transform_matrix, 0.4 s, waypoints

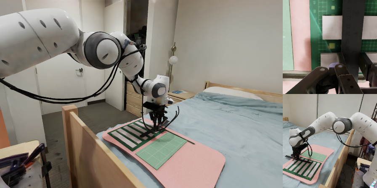R 751 72 38, -1 1 -100, -14 99 1, 26. Camera 156 -421 458, 64 72 -26, 76 -65 7
matrix: -0.989 -0.145 -0.008 0.751 -0.145 0.989 0.014 0.072 0.006 0.015 -1.000 0.038; gripper: 0.026

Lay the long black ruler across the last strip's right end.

matrix: -0.989 -0.146 0.001 0.758 -0.146 0.989 -0.002 0.063 0.000 -0.003 -1.000 0.039; gripper: 0.000
